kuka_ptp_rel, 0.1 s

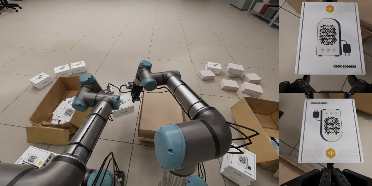R joints 105 -76 88 -99 -74 81, 498 123 241, -12 25 -96, 91 41 0, 0. L joints 87 -102 118 -113 -102 -119, 424 283 231, 10 -21 -97, -91 -42 0, 88. Camera -87 50 948, 69 3 -72, 6 -100 1

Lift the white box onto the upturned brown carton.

R: PTP_REL {A1 0.03, A2 0.08, A3 -0.05, A4 -0.05, A5 0.01, A6 0.04}
R: GRIP(0.3)
L: PTP_REL {A1 0.02, A2 0.04, A3 0.03, A4 -0.06, A5 -0.01, A6 0.03}
